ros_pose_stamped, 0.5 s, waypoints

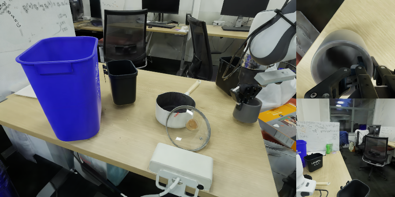R 454 -154 79, -3 0 -100, 38 93 -1, 16. Camera 259 506 465, 64 -55 -53, -64 -77 2
pose: {position: {x: 0.4535, y: -0.1542, z: 0.0789}, orientation: {x: -0.192, y: -0.981, z: 0.001, w: 0.018}}
gripper: {position: 0.0159}

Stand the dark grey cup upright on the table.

pose: {position: {x: 0.4621, y: -0.1541, z: 0.0613}, orientation: {x: -0.194, y: -0.981, z: 0.000, w: 0.001}}
gripper: {position: 0.0002}
